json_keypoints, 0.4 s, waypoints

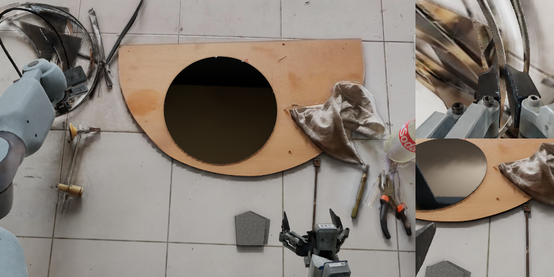R 299 -211 234, 80 11 -58, 13 -99 -1, 101. L 577 439 37, 19 16 -97, -84 -49 -24, 8. Camera 135 -1 1331, 27 2 -96, 8 -100 0
{"right": {"points": [202.4, -224.4, 304.4, 290.9, -150.7, 235.0, 306.7, -271.1, 233.5]}, "left": {"points": [554.4, 420.2, 153.8, 565.5, 432.3, 34.1, 588.6, 445.9, 40.8]}}

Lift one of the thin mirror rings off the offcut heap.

{"right": {"points": [202.3, -224.3, 304.3, 290.9, -150.7, 235.0, 306.6, -271.1, 233.5]}, "left": {"points": [537.6, 409.1, 248.0, 553.4, 420.5, 129.2, 571.2, 428.1, 134.0]}}
